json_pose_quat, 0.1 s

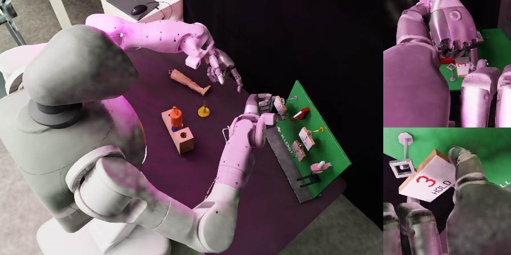R 633 -246 240, 93 -36 -6, -36 -93 1, 62, tips -56 -61 202, -54 -138 201, -26 -78 97, -6 -81 91, 13 -87 80. L 530 -76 264, -56 -81 -18, 63 -27 -73, 84, tips -61 52 195, -65 152 194, -28 80 95, -8 83 91, 11 89 81. Camera -20 -527 1156, 33 39 -86, 77 -64 0
{"right": {"position": [0.633, -0.246, 0.240], "rotation": [0.129, 0.716, -0.130, 0.673], "gripper": 0.062, "thumb": [-0.056, -0.061, 0.202], "index": [-0.054, -0.138, 0.201], "middle": [-0.026, -0.078, 0.097], "ring": [-0.006, -0.081, 0.091], "little": [0.013, -0.087, 0.080]}, "left": {"position": [0.530, -0.076, 0.264], "rotation": [0.038, 0.477, 0.603, -0.638], "gripper": 0.084, "thumb": [-0.061, 0.052, 0.195], "index": [-0.065, 0.152, 0.194], "middle": [-0.028, 0.080, 0.095], "ring": [-0.008, 0.083, 0.091], "little": [0.011, 0.089, 0.081]}}

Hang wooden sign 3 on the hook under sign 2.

{"right": {"position": [0.630, -0.246, 0.240], "rotation": [0.129, 0.717, -0.131, 0.673], "gripper": 0.020}, "left": {"gripper": 0.086, "index": [-0.064, 0.151, 0.194]}}
